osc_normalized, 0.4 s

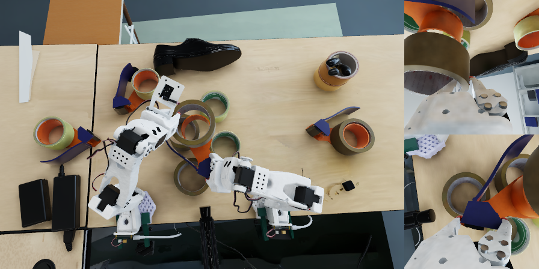R 65 -16 118, 12 35 -93, 99 -15 7, 53. L 196 67 202, 57 -38 -73, 54 84 -3, 7. Camera 6 14 696, 26 -3 -96, -5 -100 2

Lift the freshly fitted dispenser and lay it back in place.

[0.002, 0.000, -0.001, 0.005, -0.002, 0.000, 0.80, -0.044, 0.032, -0.046, -0.075, -0.107, -0.014, 1.00]
